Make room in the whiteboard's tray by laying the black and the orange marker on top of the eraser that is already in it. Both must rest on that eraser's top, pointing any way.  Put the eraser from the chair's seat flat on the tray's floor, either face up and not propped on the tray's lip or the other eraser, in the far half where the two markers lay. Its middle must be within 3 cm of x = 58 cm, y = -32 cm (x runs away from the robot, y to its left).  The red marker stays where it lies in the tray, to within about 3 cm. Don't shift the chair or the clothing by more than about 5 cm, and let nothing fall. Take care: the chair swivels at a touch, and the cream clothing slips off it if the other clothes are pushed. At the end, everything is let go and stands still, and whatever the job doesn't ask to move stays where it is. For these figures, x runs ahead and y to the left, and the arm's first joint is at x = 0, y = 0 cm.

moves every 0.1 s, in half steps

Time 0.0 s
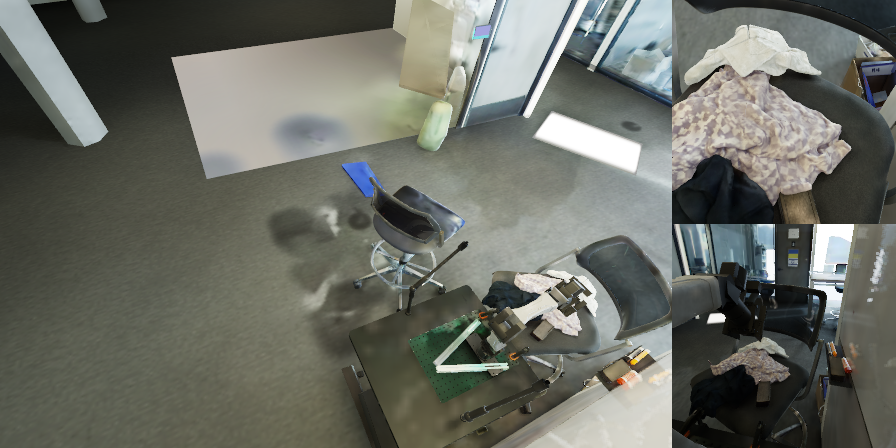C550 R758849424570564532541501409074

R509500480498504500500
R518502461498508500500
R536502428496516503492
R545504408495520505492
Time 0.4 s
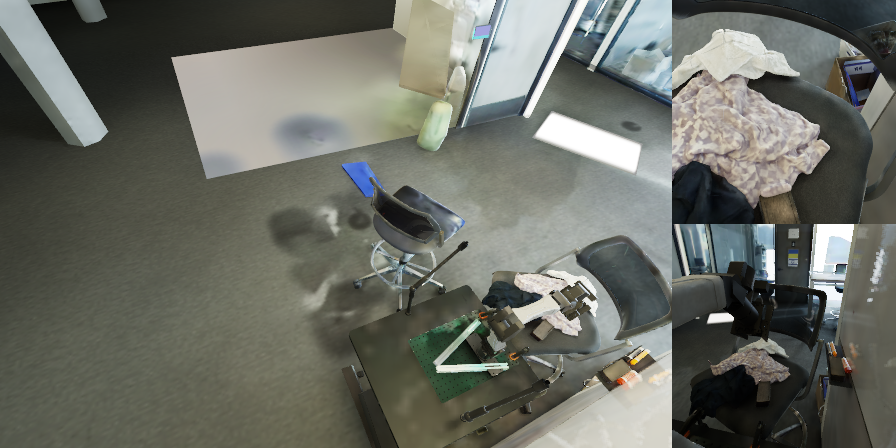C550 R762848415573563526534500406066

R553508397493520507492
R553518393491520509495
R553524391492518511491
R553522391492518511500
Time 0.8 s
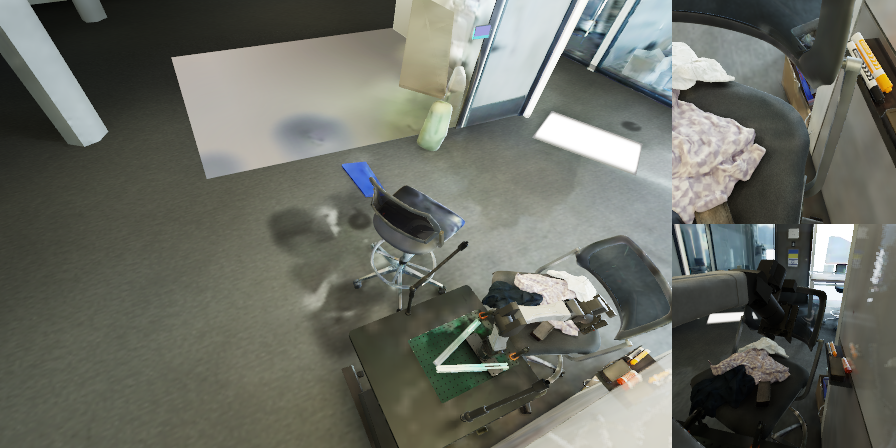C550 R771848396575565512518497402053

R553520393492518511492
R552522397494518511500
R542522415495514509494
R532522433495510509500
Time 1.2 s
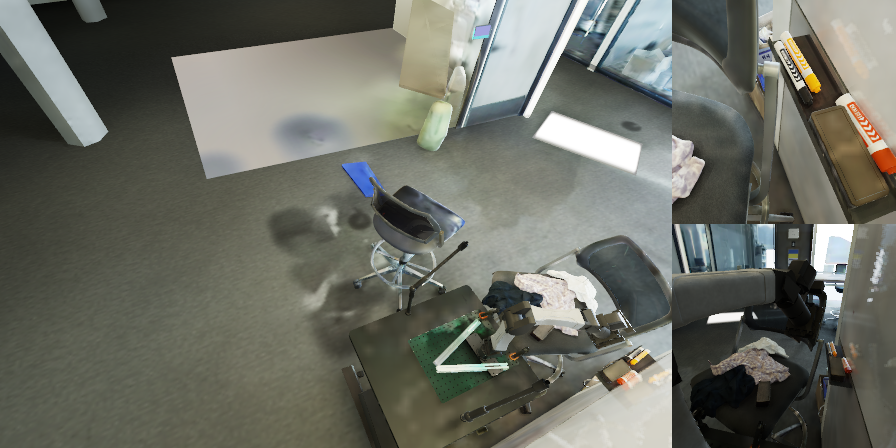C550 R779848379574567500506493400046

R519520463497504509500
R510518484499500508500
R503518495501498508500
R501520496501498508500
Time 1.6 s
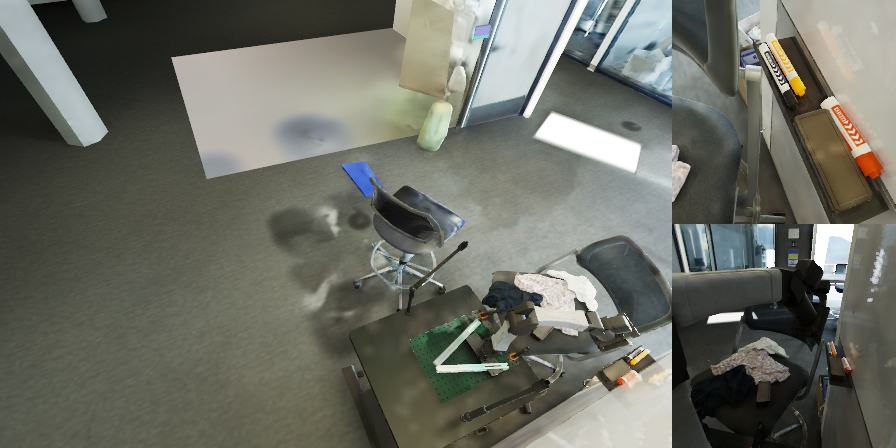C550 R781848376574567498505492400045

R501522496501498508500
R501522496501498508500
R502518498501500506500
R500510498
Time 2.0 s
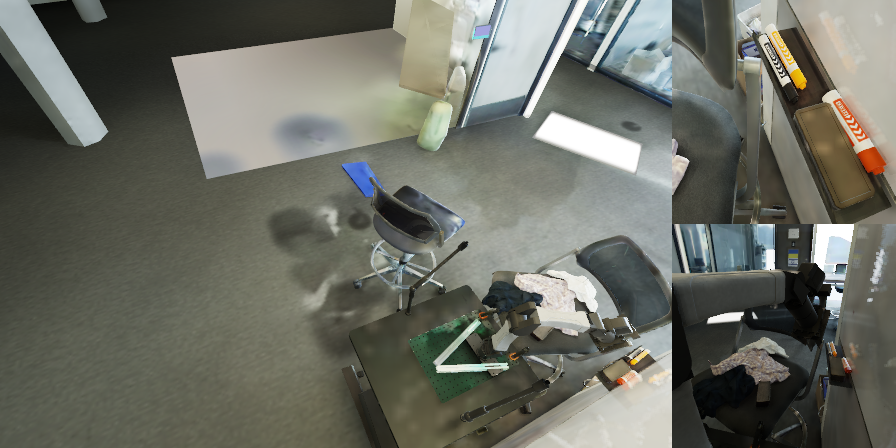C550 R781850376572569499505493400045

hold
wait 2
R516510496499494496500
R533518491499488492500
R555532486500480488500
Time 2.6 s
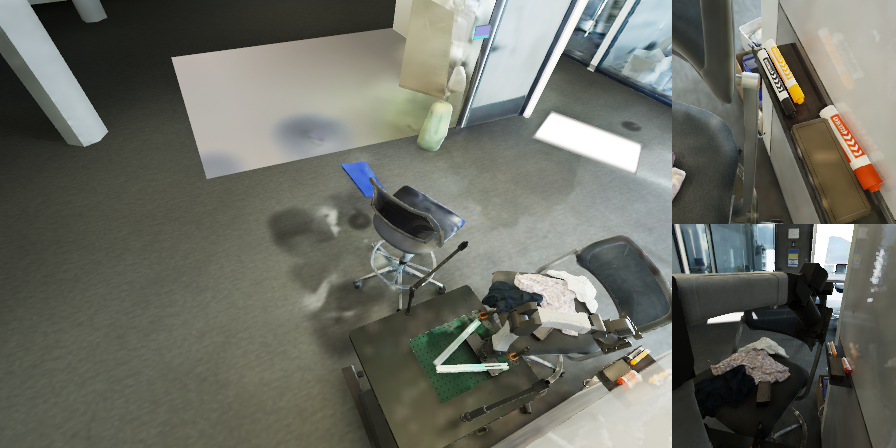C550 R786849374576565501508492401045

R562550485499474490500
R551558490499474494500
R549564493499472494500
R554562494499470492500
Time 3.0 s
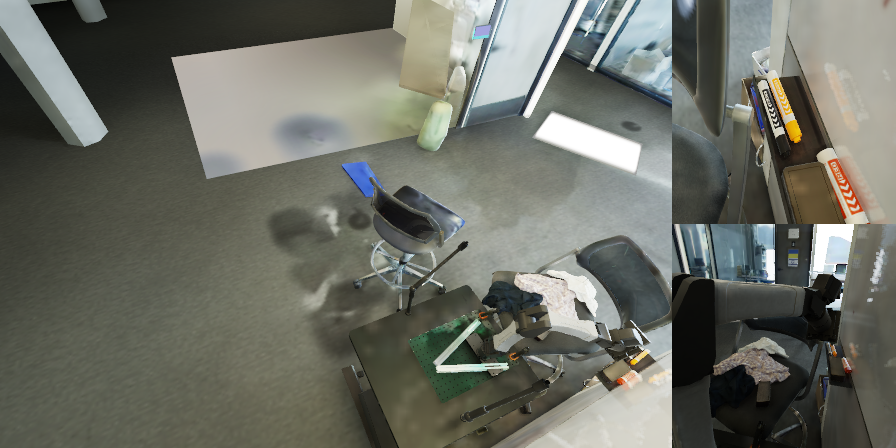C550 R797854370582557509518489402045

R553560492499470492500
R554564498501468490494
R563560501500464486494
R545550505501470490500
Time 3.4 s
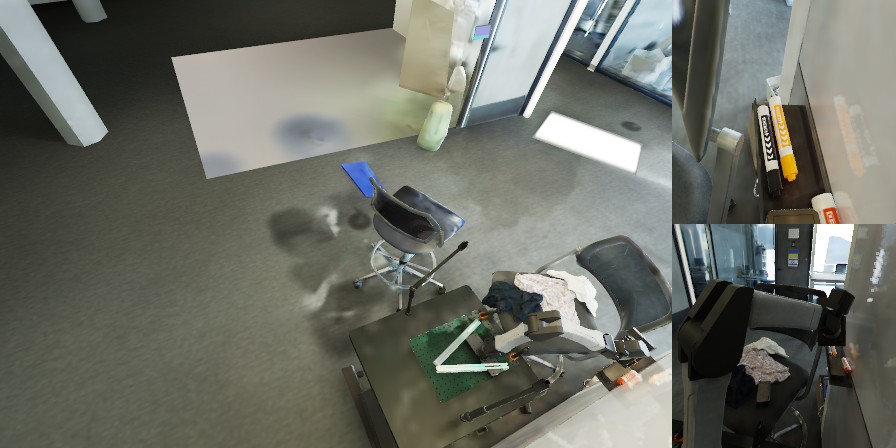C550 R808861367584550520531486406038

R546552513499478496500
R561538515499484496500
R565526515499490494500
R563522519499494494500
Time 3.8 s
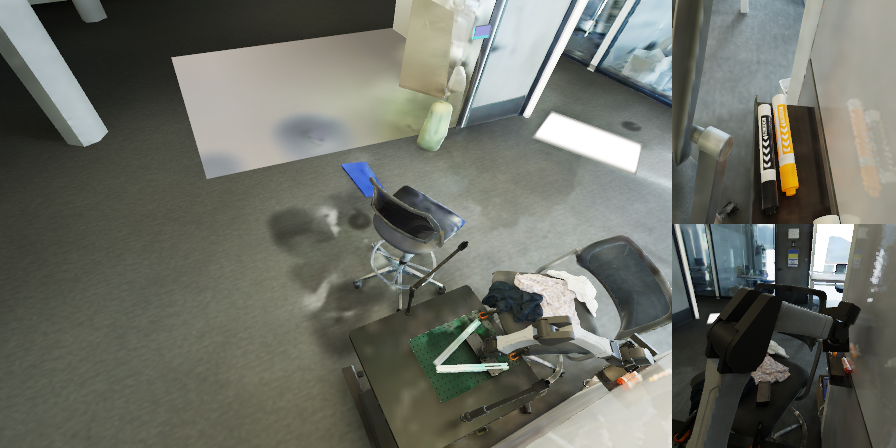C550 R817869367583549526537486408039

R554516526499496496500
R551514531
R543512528
R537512521
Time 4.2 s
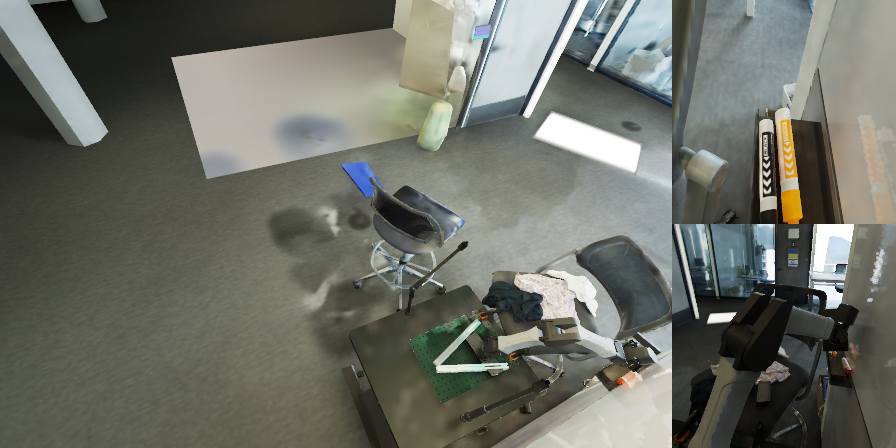C550 R823872370583549528539486409039

R528508514
R524506515
R522506515
R524508515
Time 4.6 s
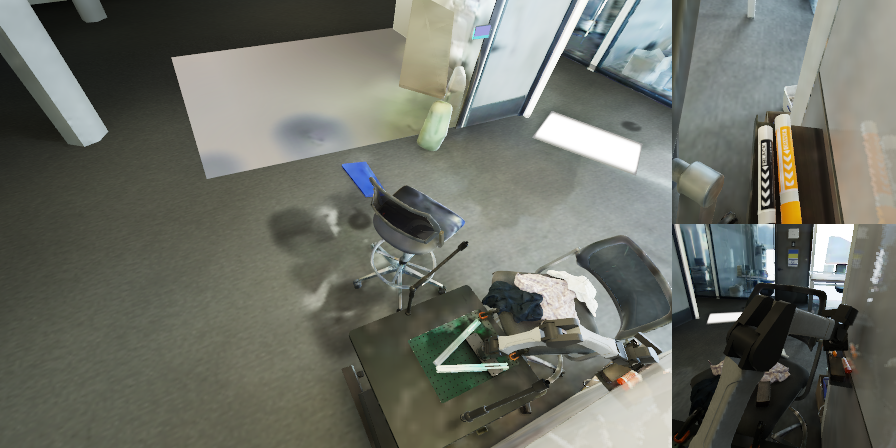C550 R826873370583548529540485409039

R524510515
R524512515
R522510513
R518506512
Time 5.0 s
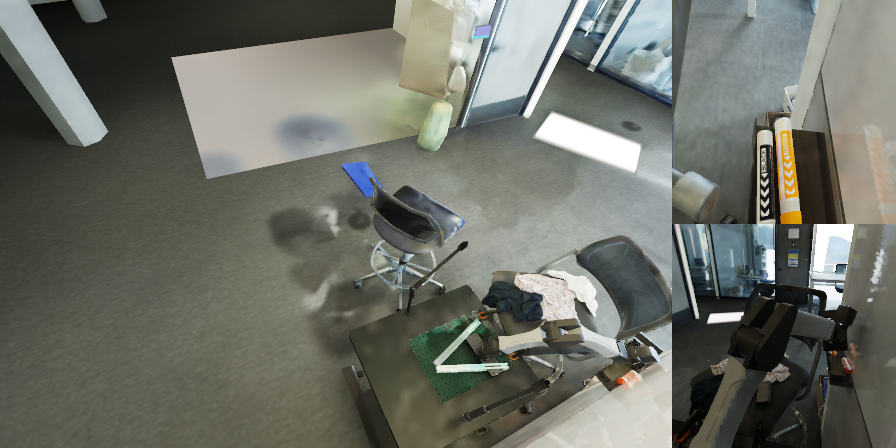C550 R828875371583548529540486409039

R514502510
R512500510
R510502511
R510502511
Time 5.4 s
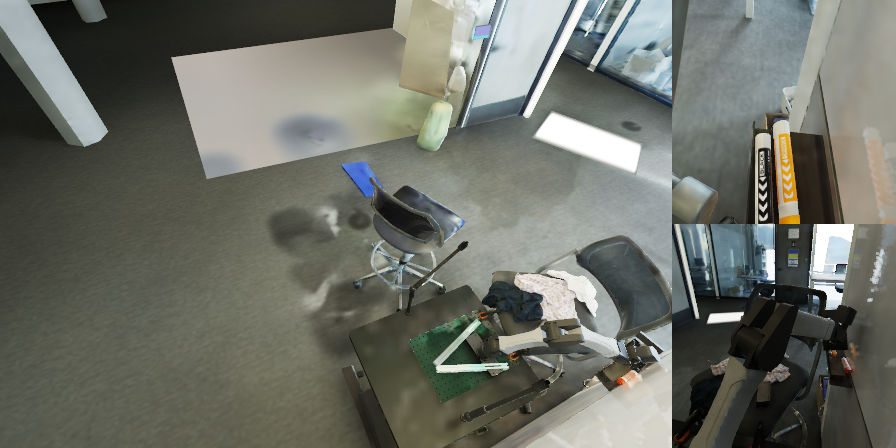C550 R829874372583548528539485409039

R507504509
R505504505
hold
hold
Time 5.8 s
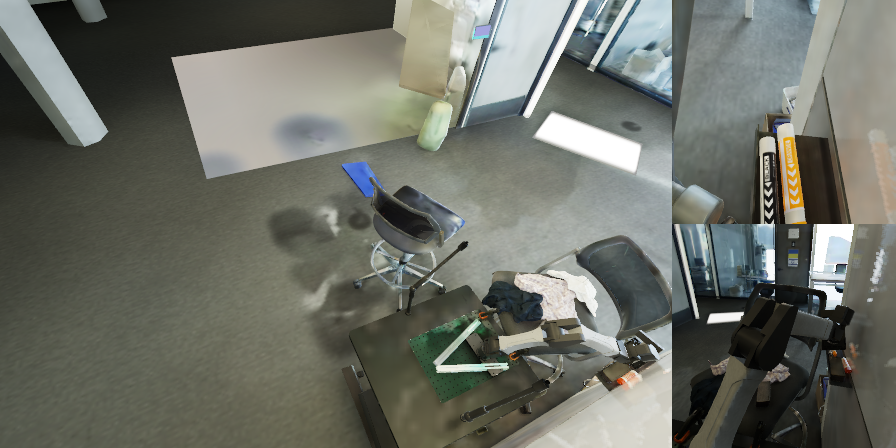C550 R830875373583548528539486409039

hold
hold
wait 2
R513502504
R524506509
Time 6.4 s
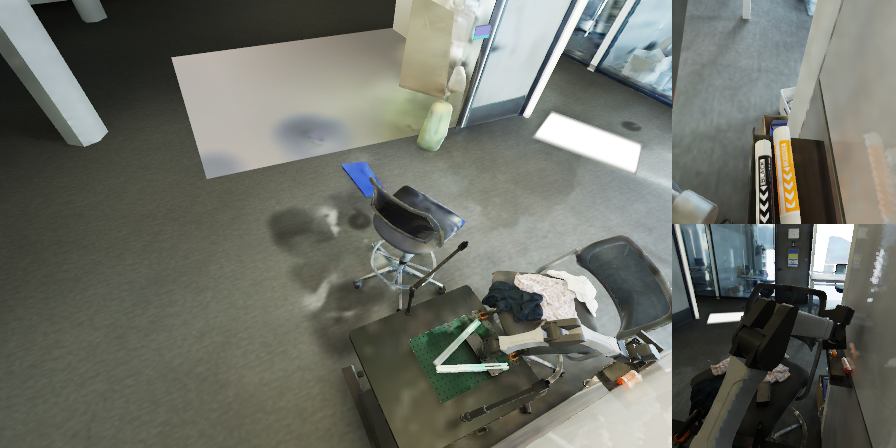C550 R831874373584547527538485409039

R530512512
R531522516
R520528511
R507530505
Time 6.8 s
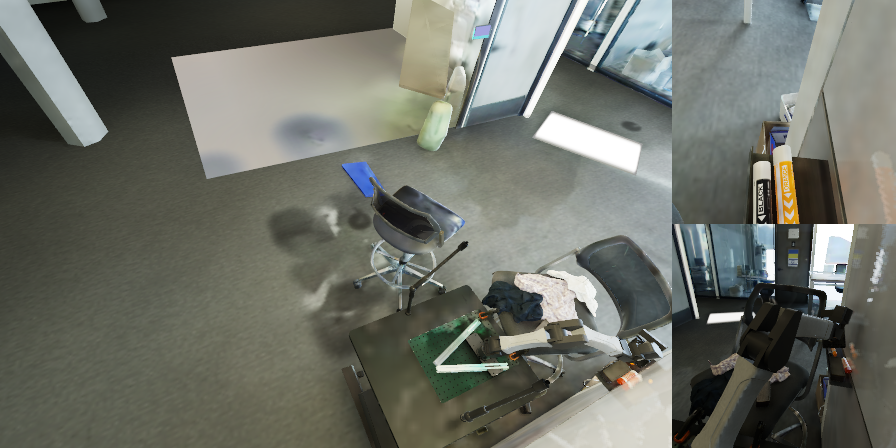C550 R836877375584547528539485409039

R500530498
R499526496
R497522496
R493530497
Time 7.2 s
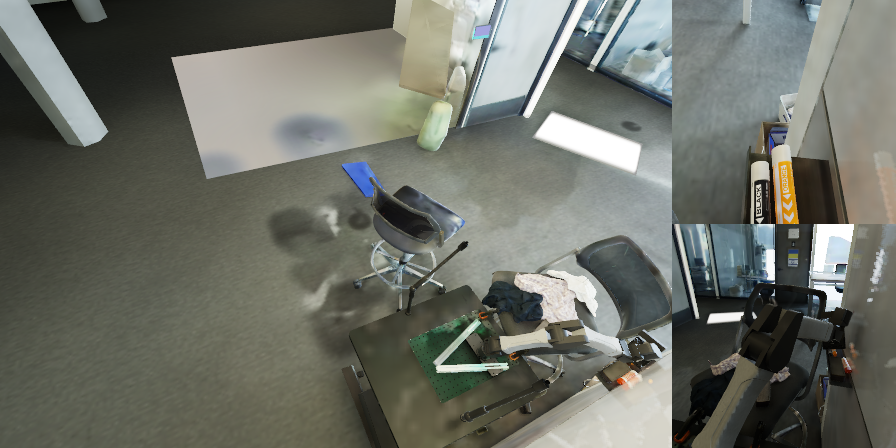C550 R838878375584546528539484409039

R493536497
R491540497501500506500
R489546496501500508500
R487550496501500510500
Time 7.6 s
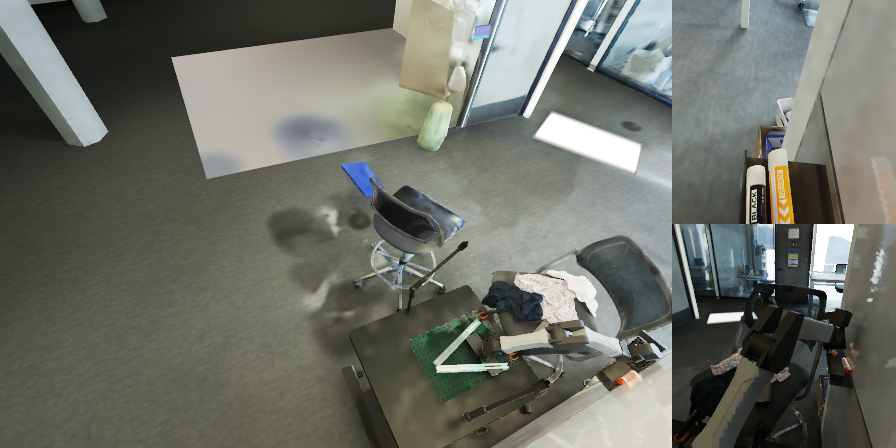C550 R839879375585545528538483409039

R485552496501500510500
R485548496501500510500
R483542496501500510500
R481540497501500510500
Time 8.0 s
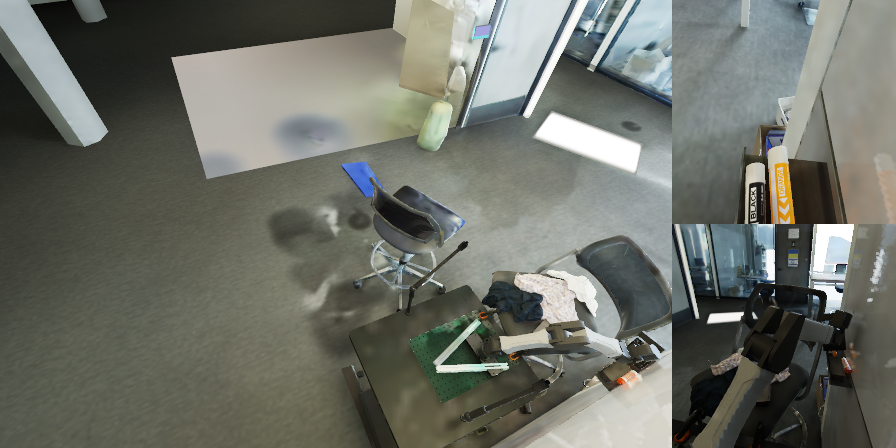C550 R839880374585545528538483409039

R481540497501500510500
R481540495501500510500
R483534496501500508500
R490520499
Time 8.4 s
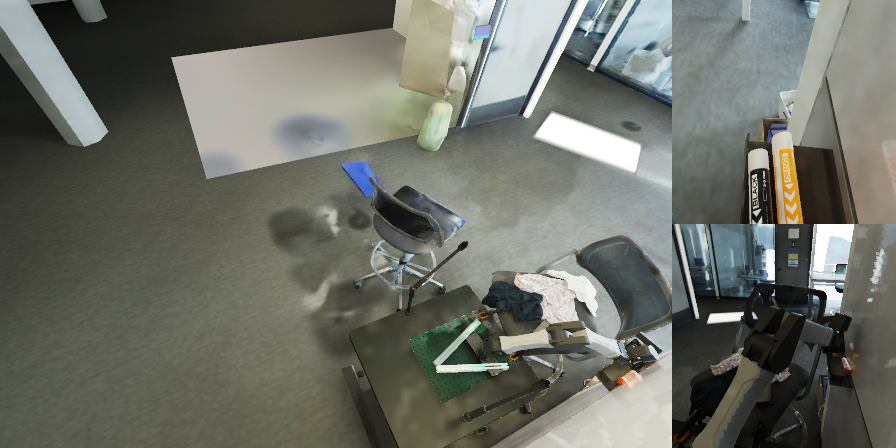C550 R838883374584546527538484409039

R492514501
R492512503
R492512503
R492512503
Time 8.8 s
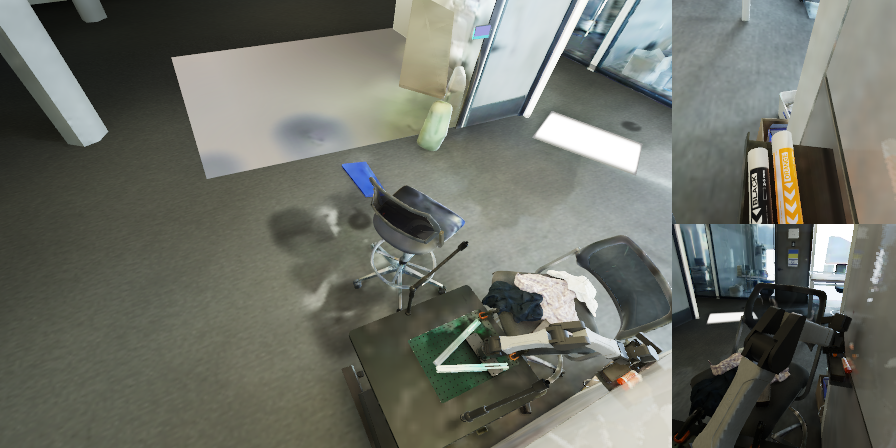C550 R838883374584546527538484409039

R492512501
R494512503
R494510503
R494510501
R494510501
R494510501
R494510503
R494510503
R494510503
R494510501501500504484
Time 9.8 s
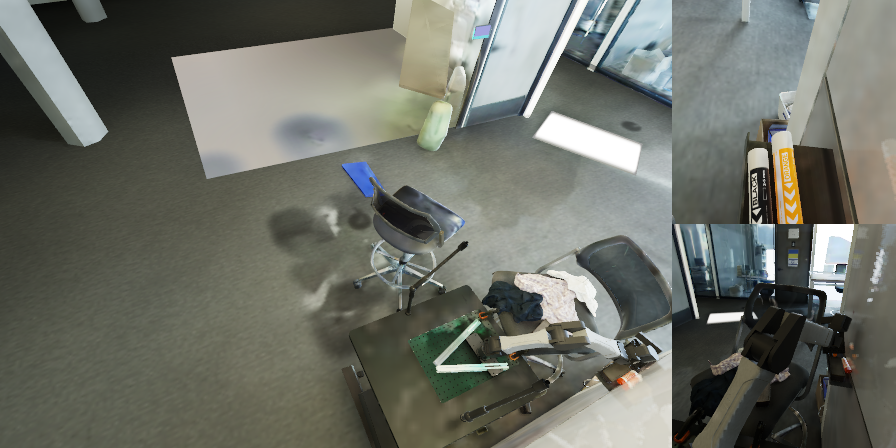C550 R838883375584546528539484409035

R494510501501500504484
R496508499501502504493
R497508496499502504494
R497506496498502502494
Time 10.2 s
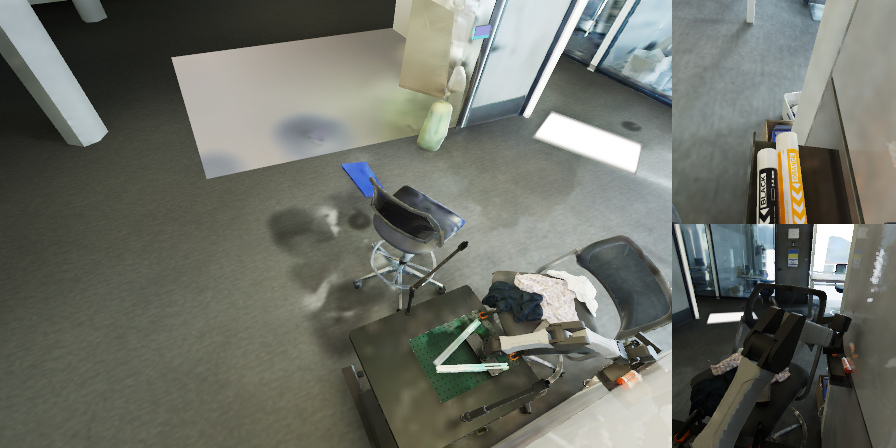C550 R838883375584546529540485410030

R499504494498502502494
R500492498500502502504
R500478500
R502456502
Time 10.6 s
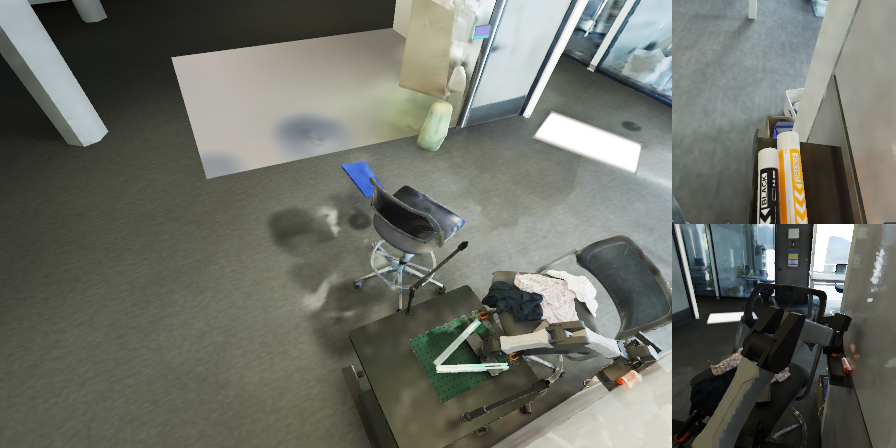C550 R837883375583548529540485410030

R506436501
R506414501
R506390501501500490500
R509380503500500484500
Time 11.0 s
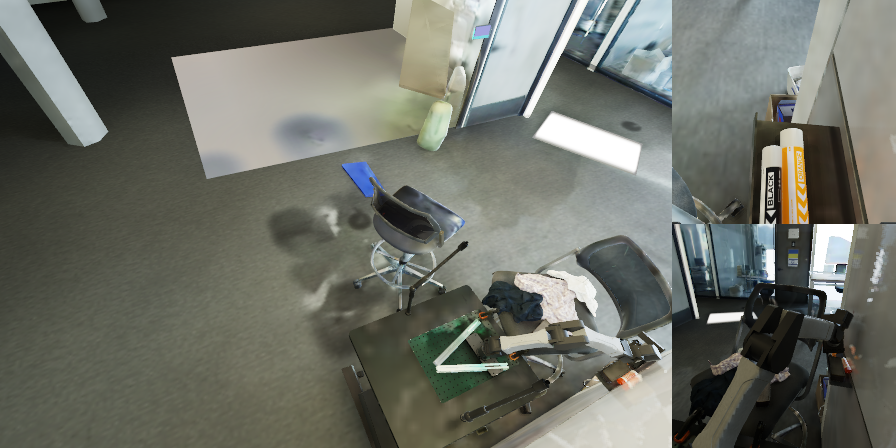C550 R834882374578556527539489409026

R513370504501498480500
R519380503500498476500
R527382502500498472500
R529384502500498470500
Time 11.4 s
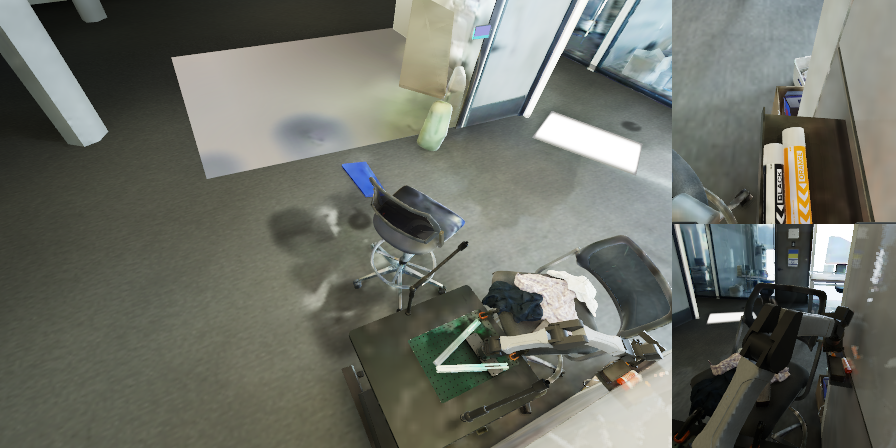C550 R832881375576558528540491409022

R529384502500498470500
R529384502498498470500
R529384502498498470500
R527388502498498470500
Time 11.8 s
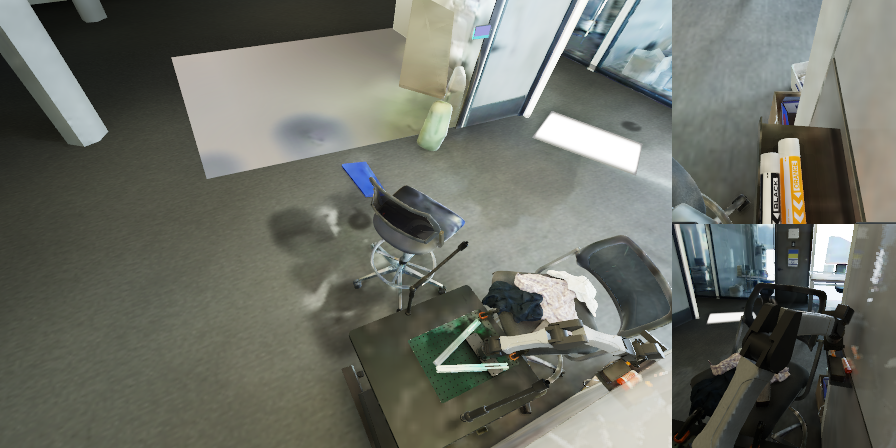C550 R833877374578556527539489409022

R521404503498498474500
R513434504500498484500
R507474503501498494500
R502508502
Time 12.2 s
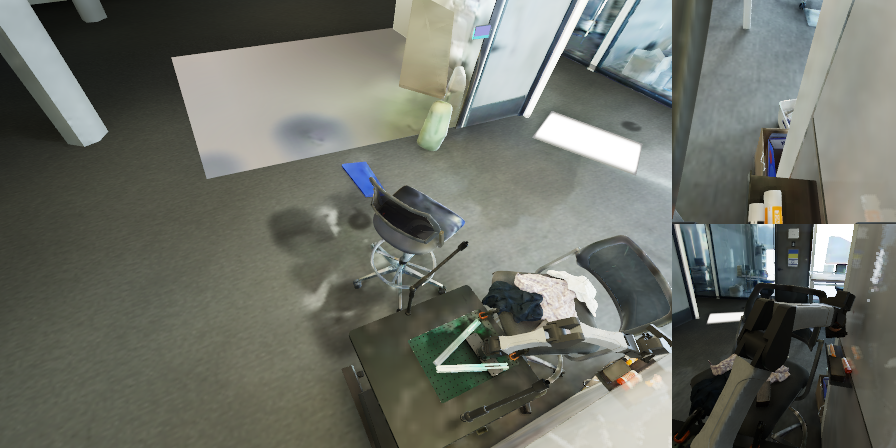C550 R836864375584546528539484409022

R498524502
R498524500
R498524498
R498524500
R498524500
R498524498
R498524498
R498522498
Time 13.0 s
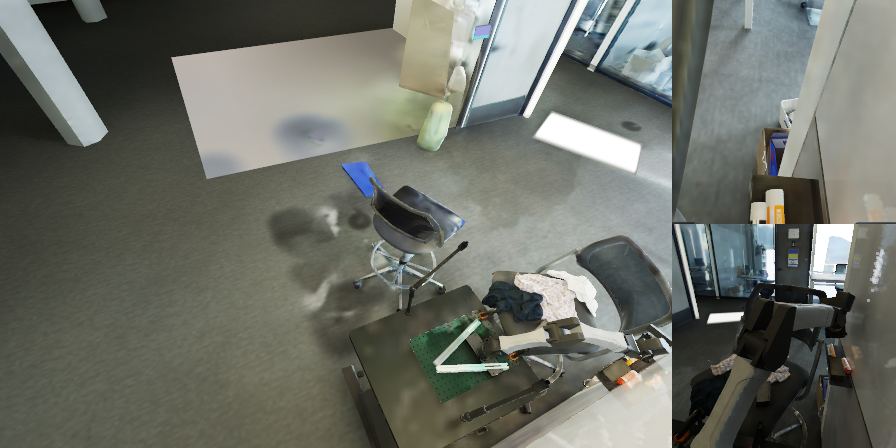C550 R835865375584547528539485409022

R500518500
R500514500
R502514498
R502514498
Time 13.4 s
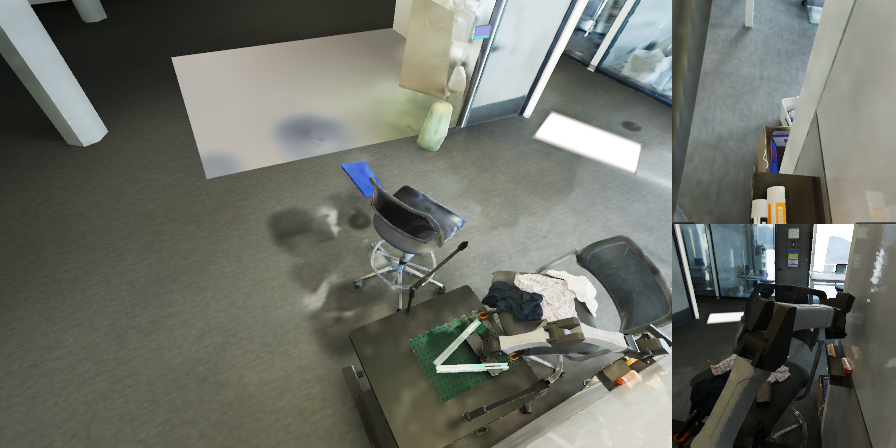C550 R835865375583547528539485409022

R502510500
R500506500
hold
hold
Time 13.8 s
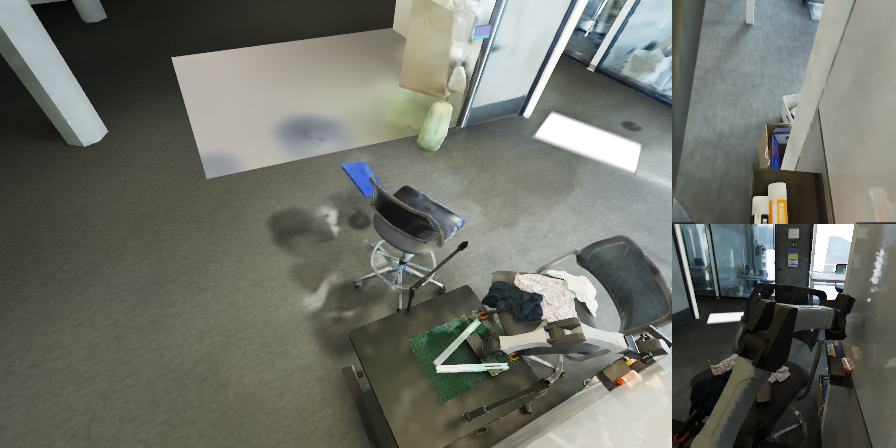C550 R835867375583548528539486409022

hold
R502512500500502500507
R502528502502504502507
R501546504505506503511
R501556506507508505508
